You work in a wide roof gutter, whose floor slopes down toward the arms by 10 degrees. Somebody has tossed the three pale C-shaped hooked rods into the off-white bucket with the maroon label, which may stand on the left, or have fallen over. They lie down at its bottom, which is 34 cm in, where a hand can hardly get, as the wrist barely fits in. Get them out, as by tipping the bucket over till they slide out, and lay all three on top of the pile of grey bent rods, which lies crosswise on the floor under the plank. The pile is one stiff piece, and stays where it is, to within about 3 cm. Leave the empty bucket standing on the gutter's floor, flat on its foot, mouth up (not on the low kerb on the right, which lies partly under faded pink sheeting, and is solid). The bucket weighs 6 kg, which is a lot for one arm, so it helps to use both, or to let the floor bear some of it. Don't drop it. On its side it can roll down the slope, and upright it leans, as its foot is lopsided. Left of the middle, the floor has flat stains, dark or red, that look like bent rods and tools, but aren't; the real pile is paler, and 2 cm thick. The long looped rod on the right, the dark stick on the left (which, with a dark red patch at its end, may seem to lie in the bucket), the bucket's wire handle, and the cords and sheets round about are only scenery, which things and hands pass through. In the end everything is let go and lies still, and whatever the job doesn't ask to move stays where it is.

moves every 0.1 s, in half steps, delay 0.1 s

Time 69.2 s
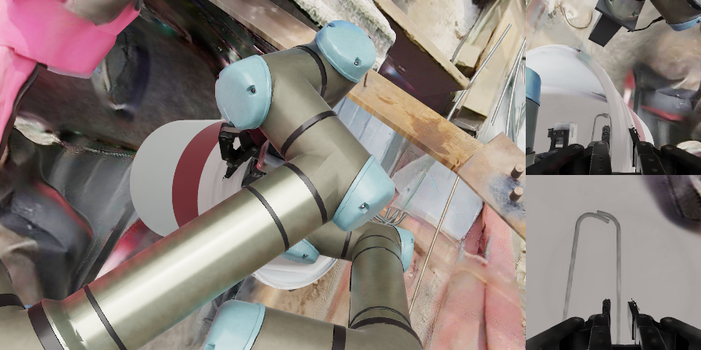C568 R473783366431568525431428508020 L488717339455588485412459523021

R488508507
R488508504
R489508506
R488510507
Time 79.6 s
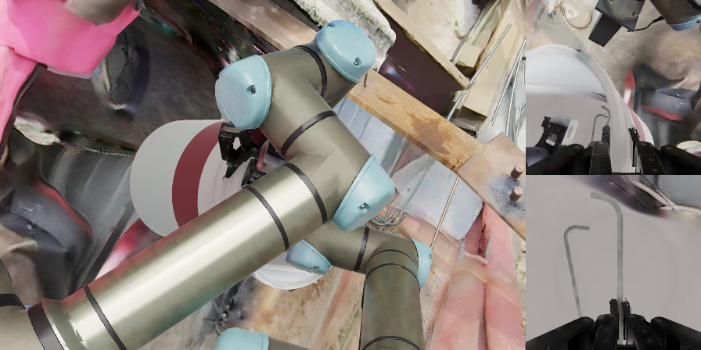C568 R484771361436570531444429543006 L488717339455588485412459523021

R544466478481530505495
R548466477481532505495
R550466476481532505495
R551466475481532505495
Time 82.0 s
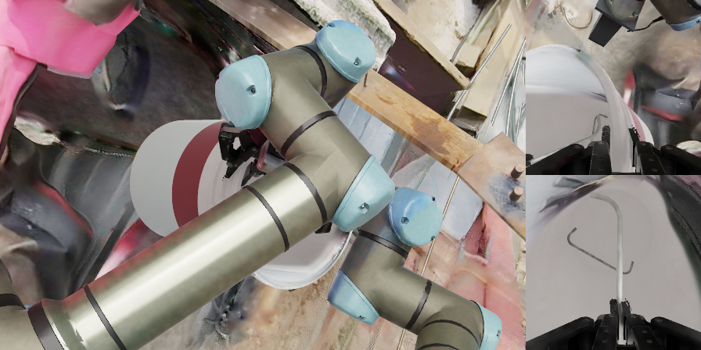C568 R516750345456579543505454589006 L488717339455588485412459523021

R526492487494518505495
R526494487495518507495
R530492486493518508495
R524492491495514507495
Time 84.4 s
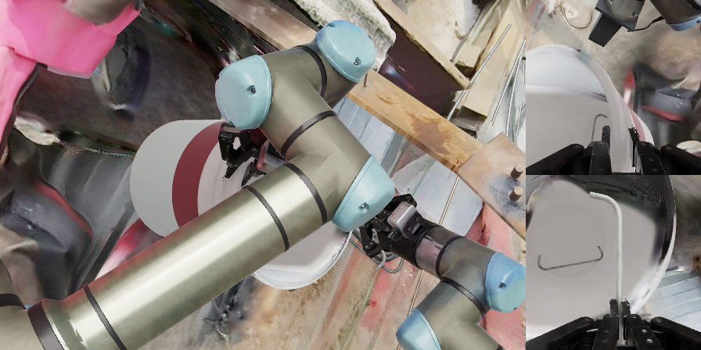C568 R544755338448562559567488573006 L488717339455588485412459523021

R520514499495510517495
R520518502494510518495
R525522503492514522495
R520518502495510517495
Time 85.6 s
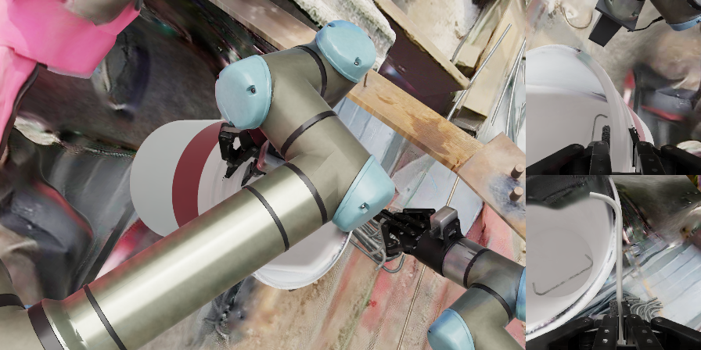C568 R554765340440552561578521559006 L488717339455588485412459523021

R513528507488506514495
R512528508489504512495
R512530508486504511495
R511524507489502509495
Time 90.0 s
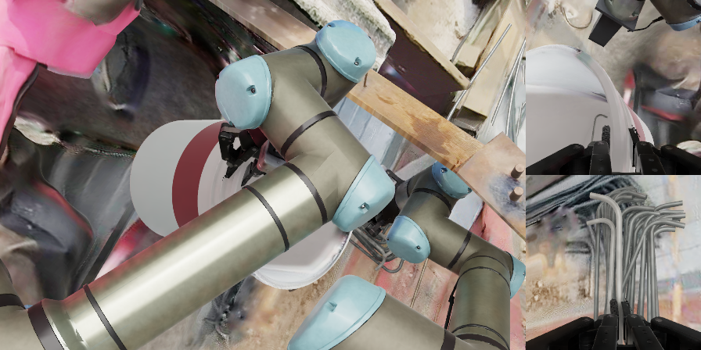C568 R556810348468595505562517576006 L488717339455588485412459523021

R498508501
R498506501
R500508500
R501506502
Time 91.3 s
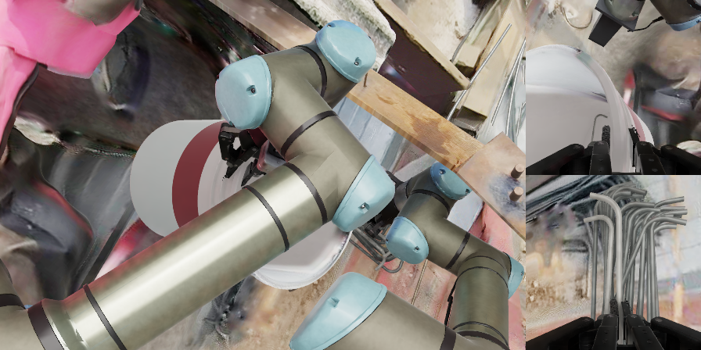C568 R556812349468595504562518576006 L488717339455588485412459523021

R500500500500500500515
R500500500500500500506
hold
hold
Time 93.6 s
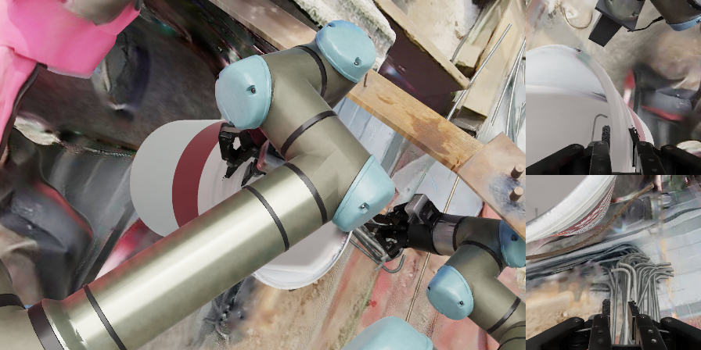C568 R554785340441570540558503581020 L488717339455588485412459523021

R485420471538492490500
R482420471536490484500
R480424475529488479500
R477428477527486479500
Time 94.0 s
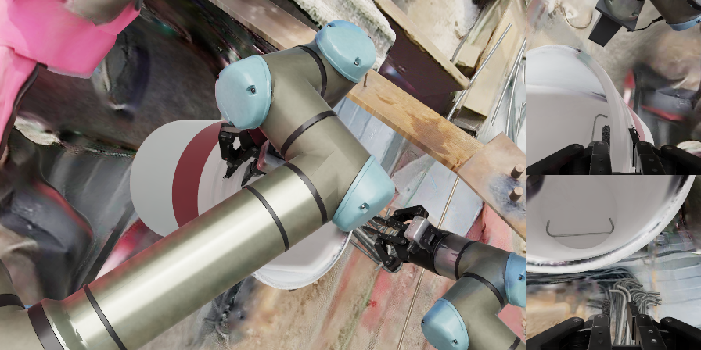C568 R551770335444565552552479583020 L488717339455588485412459523021

R475436484521484478500
R470442488517482476500
R462454494511480476500
R455460498511478476500
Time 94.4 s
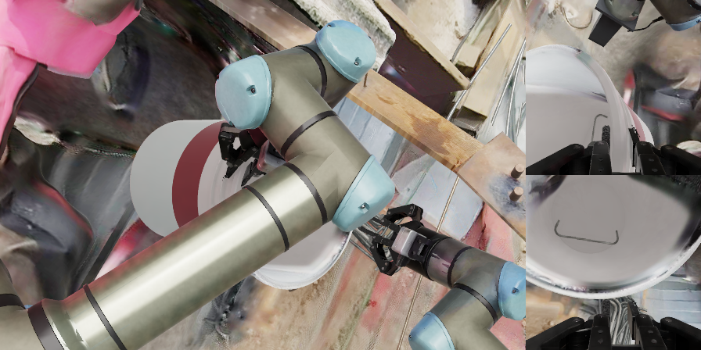C568 R546759333448567554539462584020 L488717339455588485412459523021

R457476504508478481500
R462488504506482485500
R468496505504484489500
R471496505504486489500
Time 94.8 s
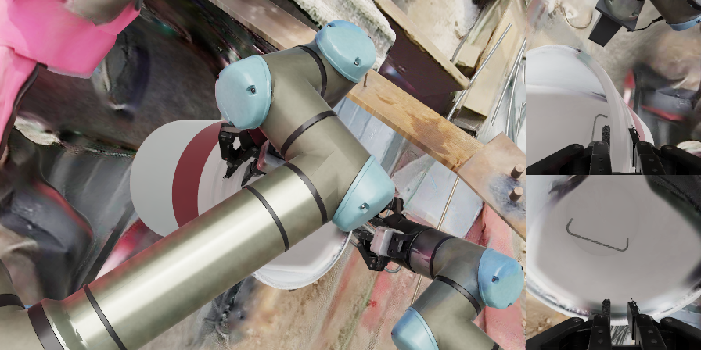C568 R540756333449570551525456586020 L488717339455588485412459523021

R469500506503486490500
R471502508503486490500
R468506508504484489500
R469508506504482489500
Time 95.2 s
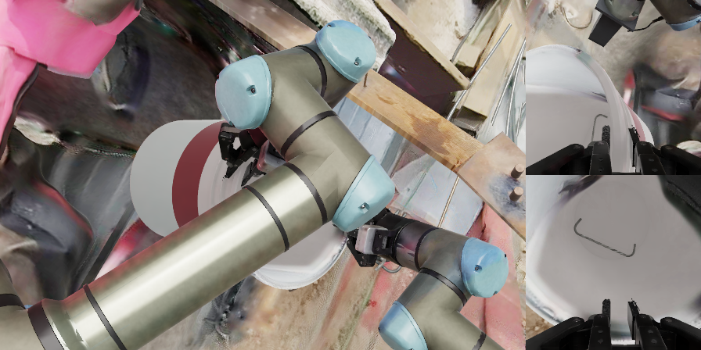C568 R533756335449572547513452587020 L488717339455588485412459523021

R478506505502488493500
R479508506502488493500
R478510507502488493500
R472514510504484492500
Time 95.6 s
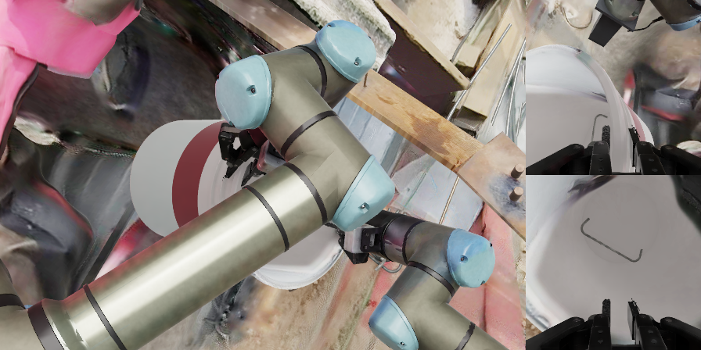C568 R529758336449574544503450587020 L488717339455588485412459523021

R472514510504484492500
R475512507504486492500
R475512507502486493500
R475514507502484493500
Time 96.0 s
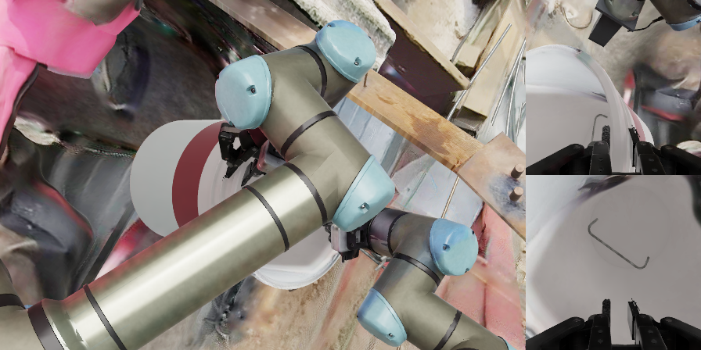C568 R525760337449575541493449586020 L488717339455588485412459523021

R472518510502482493500
R473518508502482493500
R476516509502486493500
R476514509502486493500
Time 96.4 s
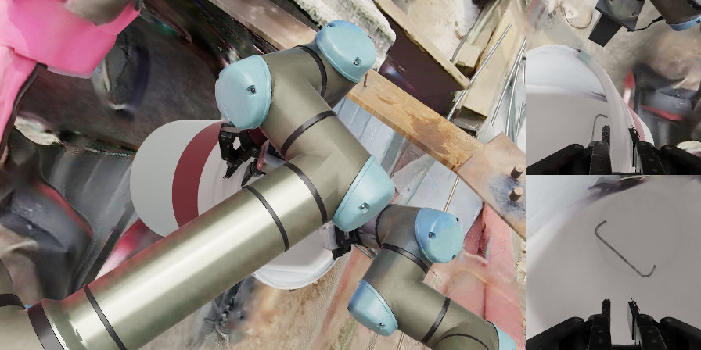C568 R520763339448577536481448583020 L488717339455588485412459523021

R476516509502486493500
R473518508502482493500
R473520508502482493500
R478514507502486496500
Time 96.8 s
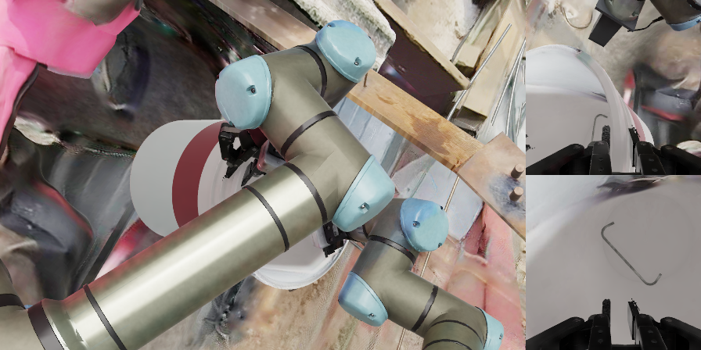C568 R516766341448579533472448580020 L488717339455588485412459523021

R478516507502486496500
R478516507502486496500
R473520508502482496500
R475520510502484496500
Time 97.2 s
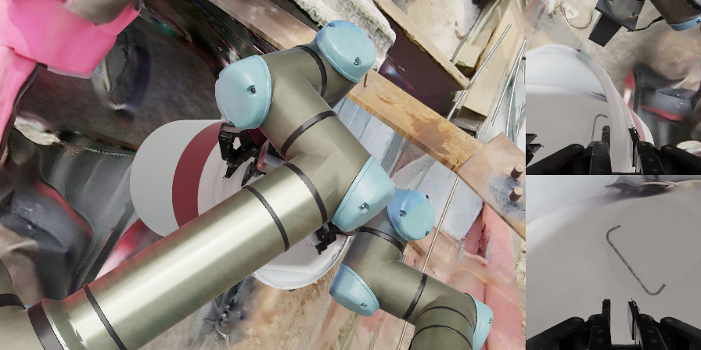C568 R511769342447580529462447576020 L488717339455588485412459523021

R478516507502486496500
R479516506502486496500
R478516507502484496500
R475522510502482496500
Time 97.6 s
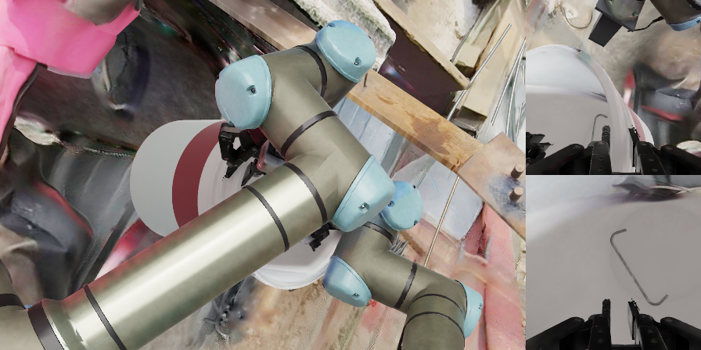C568 R507772344447581525453447571020 L488717339455588485412459523021

R475520510502484496500
R478518507503486498500
R478518507503486498500
R478520507503484498500
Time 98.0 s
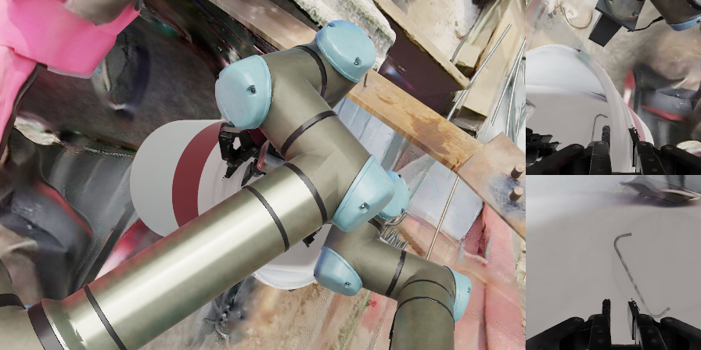C568 R503775346446582521446447565020 L488717339455588485412459523021

R476522509503484498500
R476522509503484498500
R478520507503484498500
R476518509503484498500
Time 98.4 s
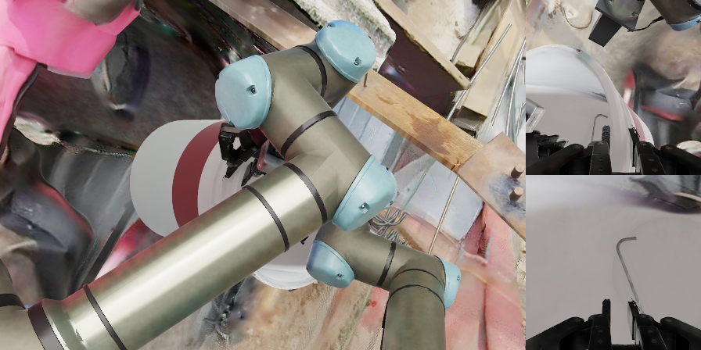C568 R499779348446582517438447558020 L488717339455588485412459523021

R478520507503484498500
R476522509503484498500
R476522509503484498500
R478520507503486498500
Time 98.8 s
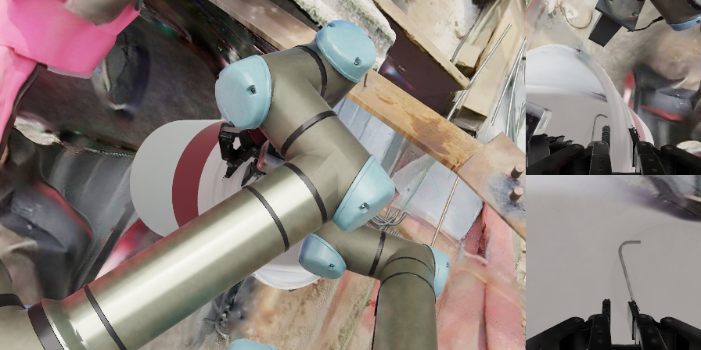C568 R495782349445583514432447550020 L488717339455588485412459523021

R478520507503486498500
R479522509504486499500
R477522510504486499500
R476522509503486500500
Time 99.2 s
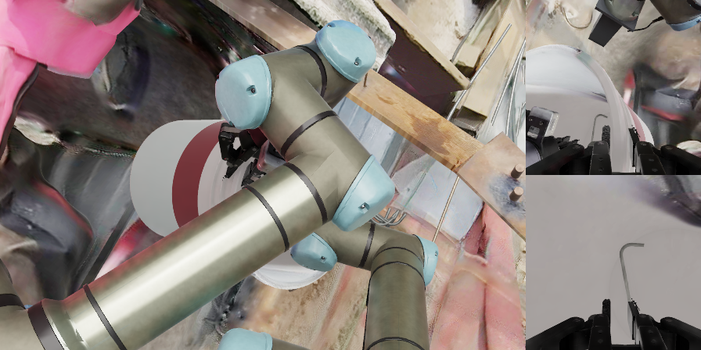C568 R491785351445583511428446544020 L488717339455588485412459523021

R481518508503488500500
R482520506503490500500
R481522508504490502500
R477524510502490503500
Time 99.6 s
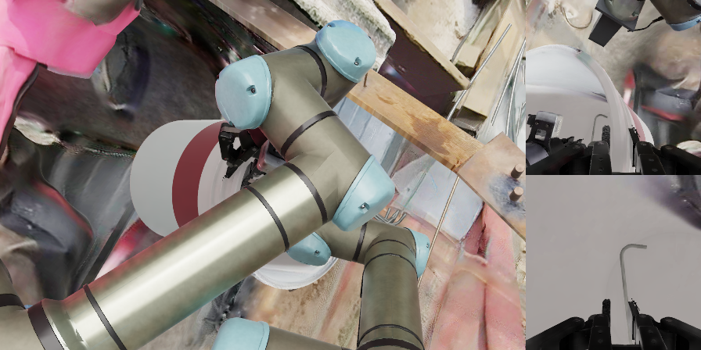C568 R487789352444583509425445536020 L488717339455588485412459523021

R480524511502490503500
R481524508502490503500
R481524508502492503500
R482522509504494505500
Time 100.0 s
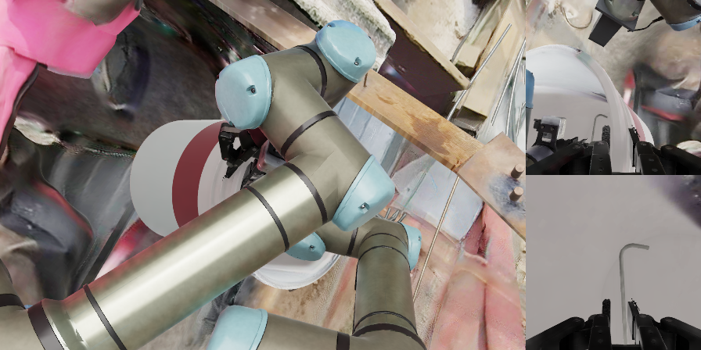C568 R484794354442581507424443531020 L488717339455588485412459523021

R483520508501494504500
R487518506501496504500
R488518504
R489518506501498502500
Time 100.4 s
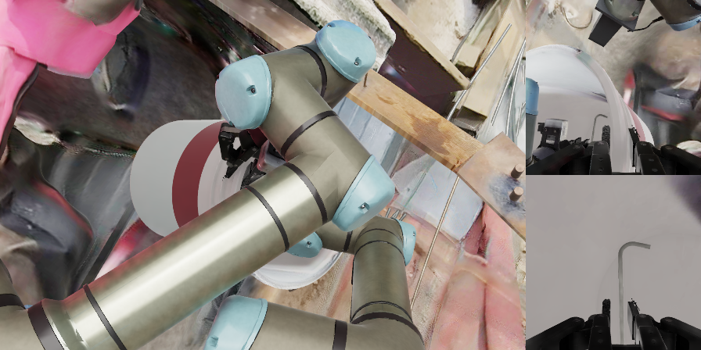C568 R482797356440580506424441528020 L488717339455588485412459523021

R491516505
R491514505501498502500
R492512503
R492510503500498503500
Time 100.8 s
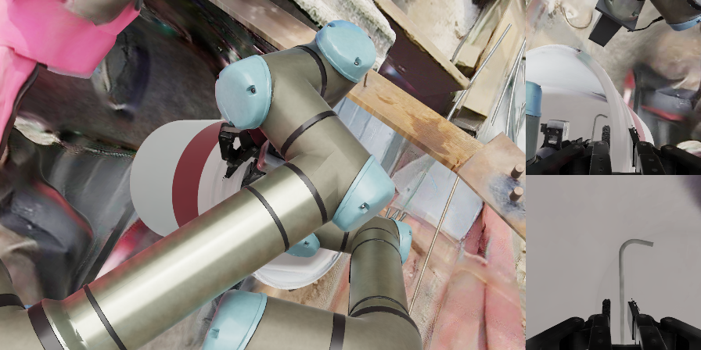C568 R480799357440579506424440527020 L488717339455588485412459523021

R492508503
R491508502
R491508502
R494506502
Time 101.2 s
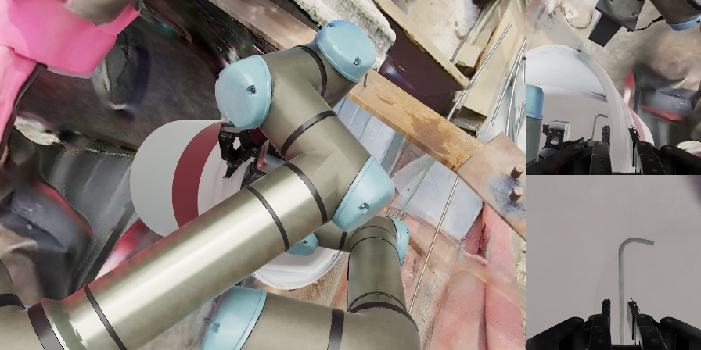C568 R479801357439579506425440527020 L488717339455588485412459523021

R494504502
R494504502
R494504502
R494506502
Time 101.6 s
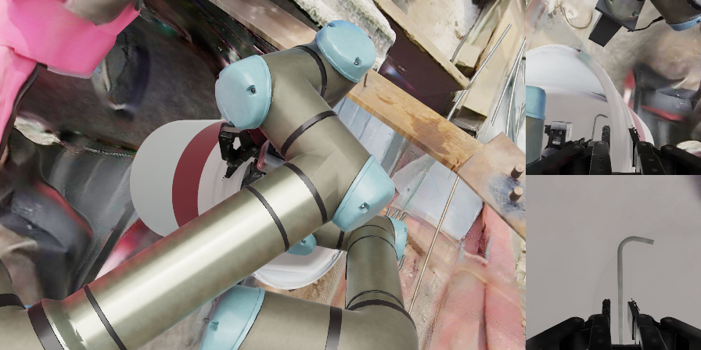C568 R478801358439579506425440527020 L488717339455588485412459523021

R494506502
R494506502
R496504501
R496504501
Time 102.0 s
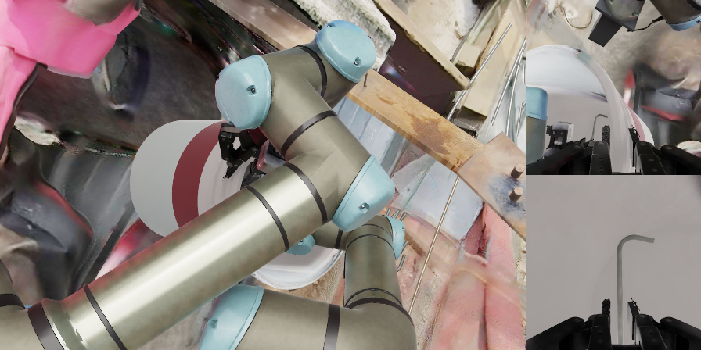C568 R477802358439579506425440527020 L488717339455588485412459523021

R496504501
R494504502
R494504502
R494504502
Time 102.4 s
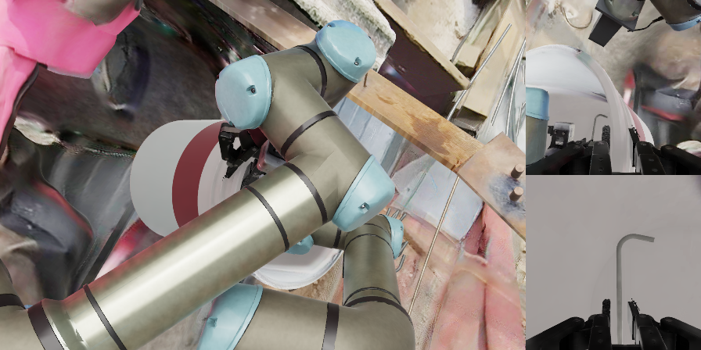C568 R477803359439579506425440527020 L488717339455588485412459523021

R496504501
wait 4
R499502498
R497504500
R497504500
R497506500
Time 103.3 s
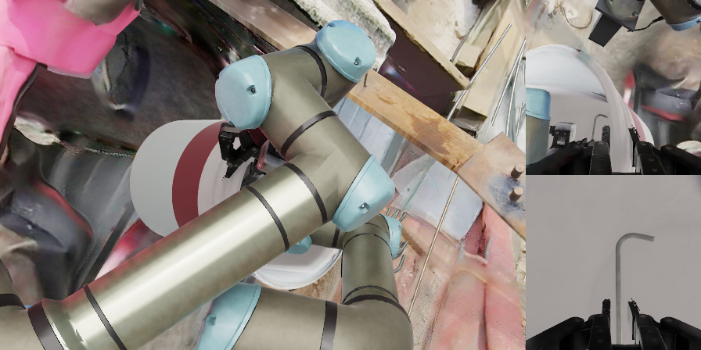C568 R476804359439579506425440527020 L488717339455588485412459523021

R497504500
R496506501
R496504501
R497506500
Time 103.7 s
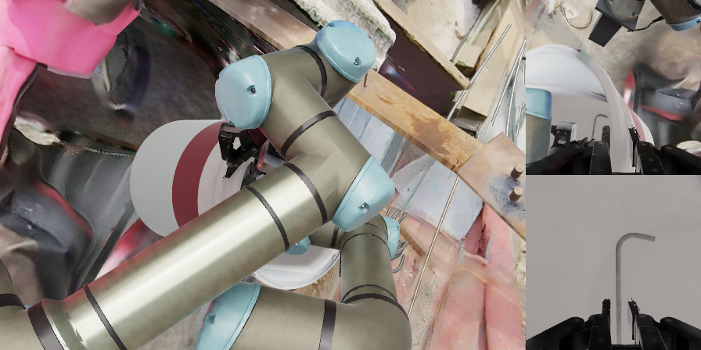C568 R475805359439579506425440527020 L488717339455588485412459523021

R497504500
R497504500
R500500500
R500500500
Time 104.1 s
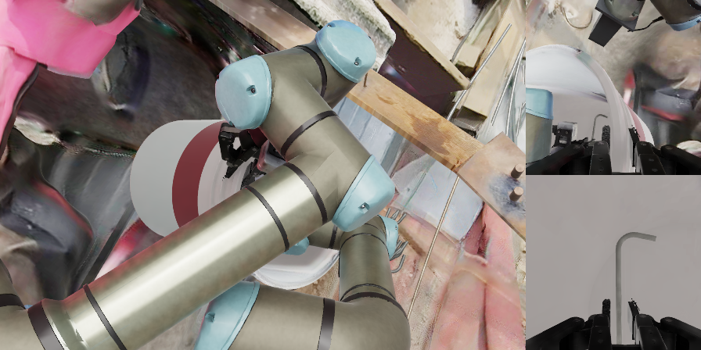C568 R474805359439579506425440527020 L488717339455588485412459523021

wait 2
R498498501500500497492
R498498501501500494492
R498498501501500494492
R500498503
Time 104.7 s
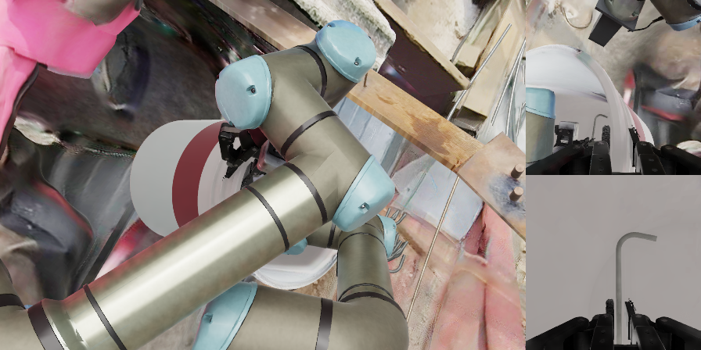C568 R474805359440580506424441527013 L488717339455588485412459523021

R498500501
R497502502
R496504501
R496504501
